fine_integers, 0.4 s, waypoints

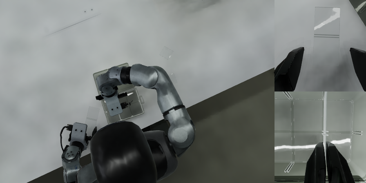R 188 21 40, -40 4 -92, 8 100 1, 2. L 142 166 44, 49 -36 -79, -58 -82 1, 64. Camera 117 -45 864, 10 -5 -99, -39 -92 1
18758,2092,4025,-1096,-27276,-343,160,14180,16551,4351,26650,-8432,9045,6408

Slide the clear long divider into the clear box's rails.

18810,2027,3960,-1090,-27220,-322,1442,14137,16535,3814,26647,-8428,9043,6414
